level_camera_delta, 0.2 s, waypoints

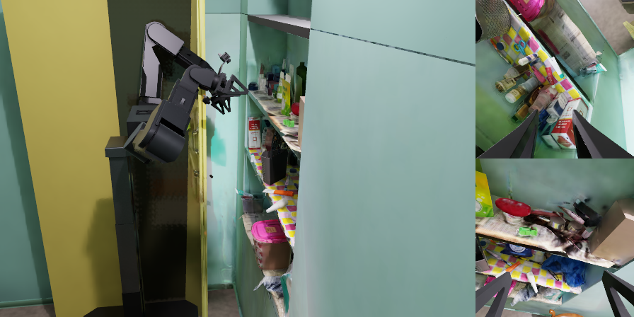R 12 299 1470, 92 37 13, 24 -27 -93, 99. L -57 510 2061, 43 89 -13, -72 43 55, 37. Camera 758, 0 34 94, 100 0 0

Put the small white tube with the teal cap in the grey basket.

L531548507489483512499
